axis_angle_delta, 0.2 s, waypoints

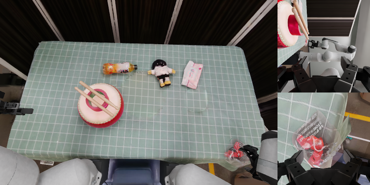R 118 -548 42, 17 7 -98, -95 -27 -19, 85. L 252 432 294, 4 -100 0, 0 0 100, 70. Camera 131 -9 874, 35 1 -94, 6 -100 1

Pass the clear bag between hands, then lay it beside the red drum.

right position: -1.1 -0.5 0.6; rotation: 0.20 -0.98 0.00 14.5; gripper: 8.5
left position: 0.0 0.0 0.0; gripper: 7.0
